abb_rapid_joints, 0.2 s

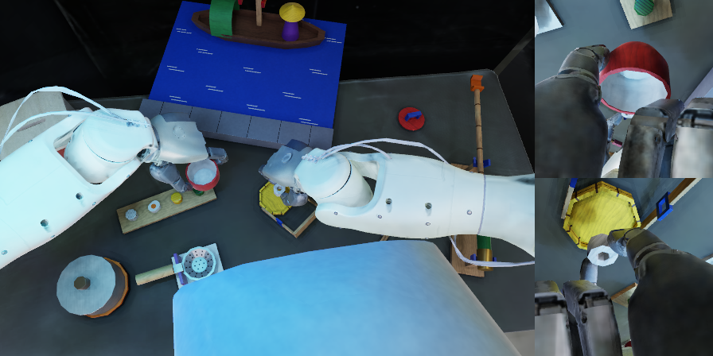R joints 79 -32 -11 97 -102 19 -29, 427 -11 58, -1 1 -100, -94 -35 0, 21, tips -40 -82 196, -38 -111 197, -20 -77 98, -1 -80 91, 17 -86 81. L joints 92 -52 -13 90 -126 11 28, 458 147 122, 0 1 -100, 64 -77 -1, 59, tips -54 65 199, -54 136 199, -20 75 101, 0 78 94, 18 84 83. Camera 173 44 791, 36 -4 -93, -11 -99 0
T_ROB_R: MoveAbsJ [79.3,-32.3,-11.5,96.7,-101.7,19.3,-29.3], vmax, fine, tool0;
T_ROB_R: g_MoveTo 21.2;
T_ROB_R: Set_thumb [-40.0,-81.8,196.4];
T_ROB_R: Set_index [-38.4,-110.9,196.8];
T_ROB_R: Set_middle [-20.2,-76.9,98.3];
T_ROB_R: Set_ring [-0.6,-80.0,91.4];
T_ROB_R: Set_little [16.8,-86.3,80.9];
T_ROB_L: MoveAbsJ [91.7,-52.2,-13.2,90.1,-125.9,10.6,27.6], vmax, fine, tool0;
T_ROB_L: g_MoveTo 59.4;
T_ROB_L: Set_thumb [-53.6,65.0,199.5];
T_ROB_L: Set_index [-53.7,136.5,199.4];
T_ROB_L: Set_middle [-20.3,75.3,100.6];
T_ROB_L: Set_ring [0.5,77.8,94.5];
T_ROB_L: Set_little [18.3,83.9,82.9];

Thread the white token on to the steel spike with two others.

T_ROB_R: MoveAbsJ [75.8,-41.7,-3.7,97.0,-105.7,21.7,-21.6], vmax, fine, tool0;
T_ROB_R: g_MoveTo 0.0;
T_ROB_L: g_MoveTo 16.5;
T_ROB_L: Set_thumb [-53.6,64.9,199.4];
T_ROB_L: Set_index [-53.7,136.4,199.4];
